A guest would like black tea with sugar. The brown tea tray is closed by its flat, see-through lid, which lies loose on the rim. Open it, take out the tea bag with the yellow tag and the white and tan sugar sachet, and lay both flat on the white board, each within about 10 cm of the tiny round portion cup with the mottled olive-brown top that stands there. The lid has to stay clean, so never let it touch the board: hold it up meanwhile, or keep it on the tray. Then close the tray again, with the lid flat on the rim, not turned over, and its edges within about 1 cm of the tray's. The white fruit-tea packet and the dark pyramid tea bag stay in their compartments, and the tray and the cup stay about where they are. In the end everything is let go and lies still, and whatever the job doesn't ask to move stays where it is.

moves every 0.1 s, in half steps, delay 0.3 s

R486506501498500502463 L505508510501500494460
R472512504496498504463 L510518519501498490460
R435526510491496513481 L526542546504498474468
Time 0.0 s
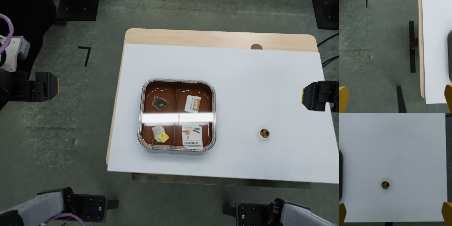C570 R596625308505587548600498493093 L418626316503589545600499495093

R403538514488496519500 L542560571508496457488
R375550519484498525500 L560582591511496439493
R363558522482500528500 L571590602516494426500
R358558526482504530500 L580594595517494416500
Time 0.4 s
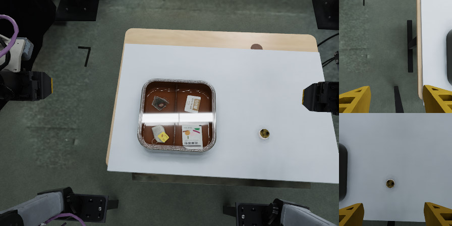C570 R587628308498589545600502499056 L420632319510590543600491496043

R356556528483506532500 L584590587518494410500
R354554531483506534500 L588582563516498404500
R350552531483506536500 L588572543514500400500
R364544528485506533500 L585558507512506401500
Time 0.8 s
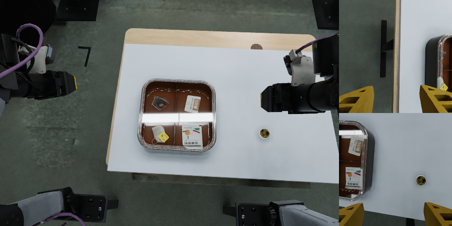C570 R567637310487593535599512505056 L429651327534584542592462501042

R378538525487506531500 L582546479509510399500
R409526520490506525500 L578526445506516401500
R431516514492504521500 L574512423504522403500
R457508510495504514500 L559490417505524417500
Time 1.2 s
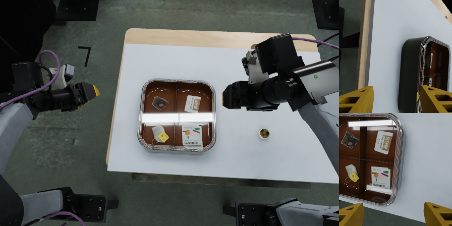C570 R546646314475593526597524505056 L442672328566563541566425507042

R474502504497504512500 L545476418506524429500
R482500502497504508500 L529464441509520447500
R486500499497502506500 L518464456511516461500
R488500499497502506500 L510468477510512473500
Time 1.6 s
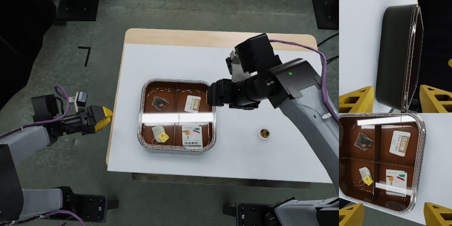C570 R537649316469592524595531503056 L453682314588532534530405512042

R488500497497500506500 L503472488508508481500
R488502499 L501478494507506487500
R492502499 L499484492503506490500
R494502501 L501488490501506490500
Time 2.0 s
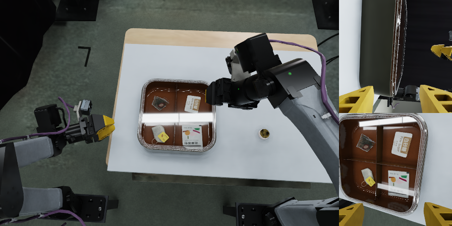C570 R537649317468592524595532502056 L456679308594517529515402508042

L501490490501504490500
L499492492501504492500
L499494494
L500496498
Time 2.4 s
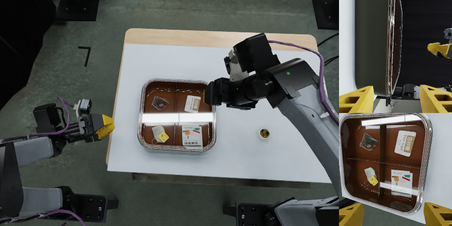C570 R536649316466591523594534502056 L456678308595514528513401506042

hold
hold
hold
hold
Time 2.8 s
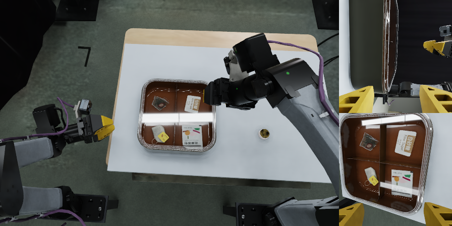C570 R535650316466591523594534502056 L456677307596511527510401506042

R502512500496502498500 L504504504
R504524502492502497500 L508508505
R508556503481504492500 L513512507
R512584503471504488500 L517514509
R516610503462506483500 L521512510
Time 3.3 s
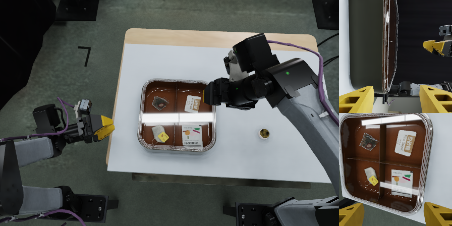C570 R535650317466592522594534501056 L456677307596510527509401506042

R520622498456508482500 L519510514502498504500
R522612494460508483500 L518508519504494506500
R523598492465508485500 L518508521504494506500
R523570492473506488500 L518510519504494506500
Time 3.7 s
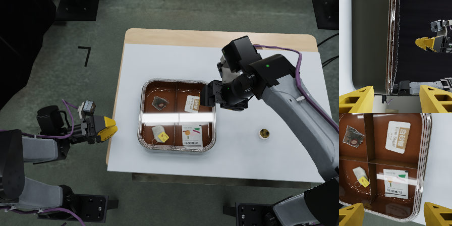C570 R535663318472595509596529497056 L458680307596509525508401508042

R521550492479506490500 L516508521504492506500
R518536494483504493500 L510504517504492506500
R516528497487504493500 L505500514504492506500
R516526497488504495500 L503500512504492504500
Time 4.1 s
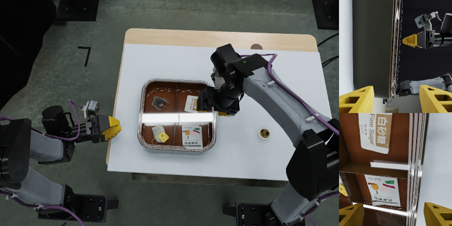C570 R535678318478597494597521492056 L461682308597510524508401508042

R516522499490504495500 L503500510502492504500
R516516499492504495500 L503502508502492504500
R516514499492504495500 L503502508500494504500
R516514499492504495500 L501500508500494504500
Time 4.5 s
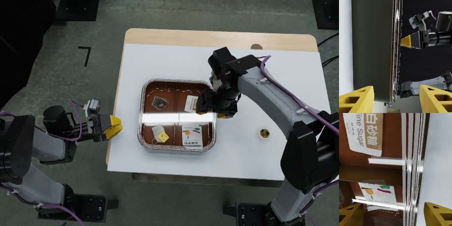C570 R535682318480597489598519491056 L461682309596510525508401506042

R516514499491504493500 L501500506
R518514498491504493500 L500498504
R518514496493504493500
R518514496493504493500 L500496500
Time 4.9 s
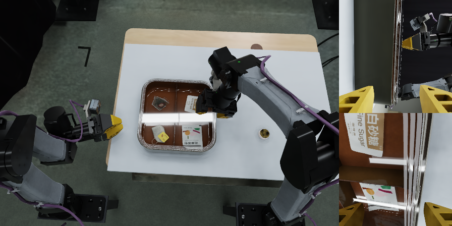C570 R535682318479597489597520490056 L461682309596511527510401507042

R516514497495502492500 L500494500
R516514497495502492500 L500496500
R516512497495502492500
R516512497497502492500
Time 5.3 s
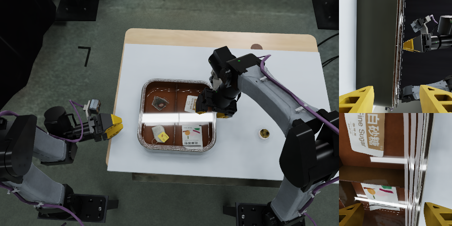C570 R535682318478597488597521489056 L461683310595512528510401507042

R516512497497502492500
R516512497497502492500
R516512497497502492500
R518508494499502492500 L508500499
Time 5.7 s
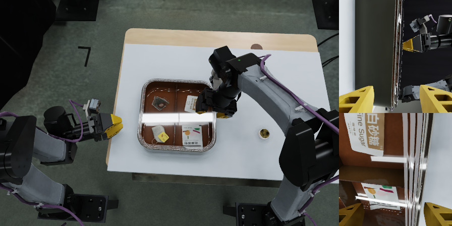C570 R535683318477597487597521489056 L461682310595512528510401507042

R522502494501502494500 L516500503
R521494492503502494500 L529502506
R523488490506502496500 L533506509
R519488490508500495500 L535510513
R513486491508498495500 L534508517498494500500
R513486491505498494500 L528506518498494500500
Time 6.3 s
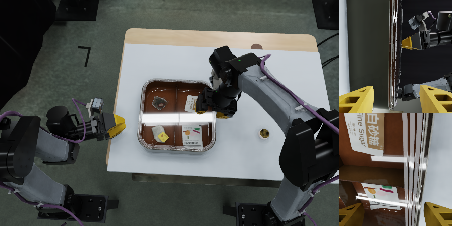C570 R535683318477596487597521489056 L465681310596511526510401505042

R515486491505498494500 L522506520500492500500
R515486491505498494500 L510504519500492500500
R515486491505498494500 L504504520500492500500
R515486491505498494500 L500504518500494500500
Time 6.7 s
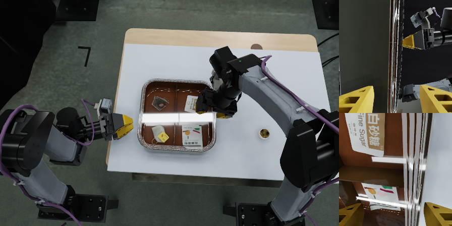C570 R535683318477596488597522489056 L471682309596512525511401506042

R515486491505498494500 L499506514
R513486491505498494500 L499506514
R509486493 L499506514
R502488496 L499504512
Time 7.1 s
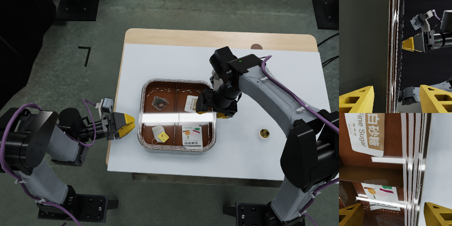C570 R535683318477597488597522489056 L472682310596512526511401506042

R496488496 L499502508
R494490495 L500500504
R492490495
R492490497
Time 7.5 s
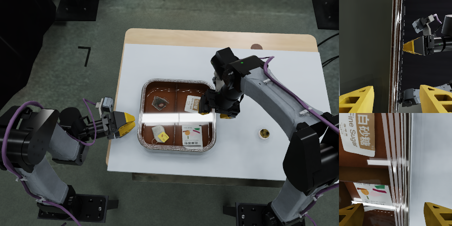C570 R538682318481598490598517489056 L472683312595512527511401506042

R492492499
R494494501
R494496501
R494496501
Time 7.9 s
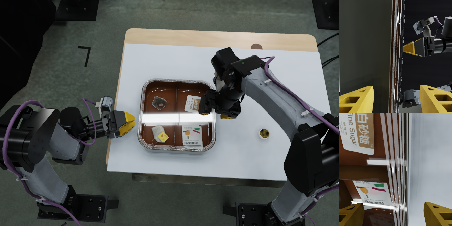C570 R538682317482598490598517489056 L472683312595512528511401506042

R494496501
R494496503
R496498502
R496498502
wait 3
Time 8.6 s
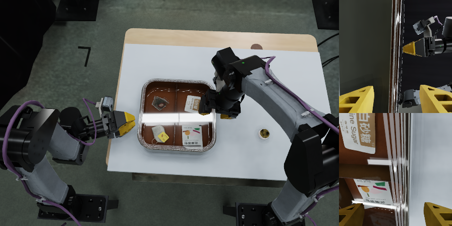C570 R538681317481598490598518489056 L472683312595512528511401506042

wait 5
R494500504502498502493
R488500505504498502493
R478500506506496503500
R472502506508494503500
R464500507510490505500
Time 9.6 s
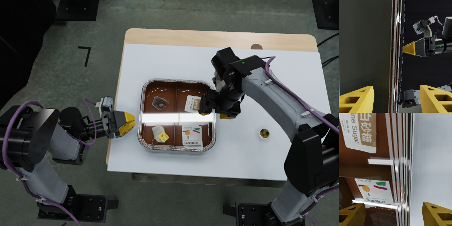C570 R537681317480598490598519490051 L472683312595512528511401506042

R461500509512490505500
R459500510512490505500
R455500510515490507500
R453500510515490507500
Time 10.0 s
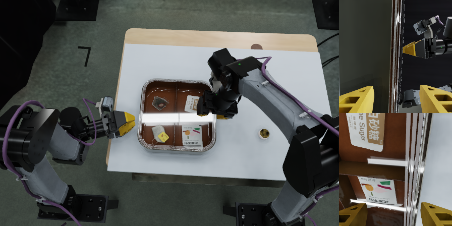C570 R535681316480598491598519493050 L472683312595512528511401506042

R453498512515490507500
R459498512513492507500
R465498513513494507500
R473498514511496507500
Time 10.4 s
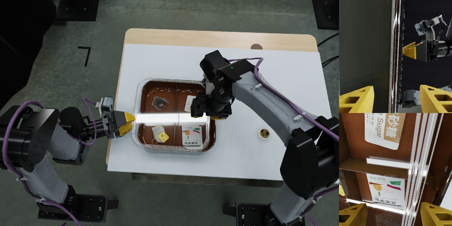C570 R530681315479598492598521499050 L472683312595512528511401506042

R479500516510498505500
R483500513508498505500
R483500513508498505500
R483500513508498505500
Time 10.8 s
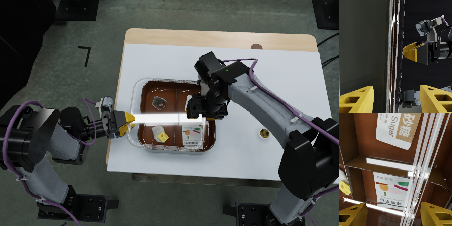C570 R527681315479598494598521502050 L472683312595512528511401506042

R485500511508498505500
R487500509506498503500
R492500505
hold
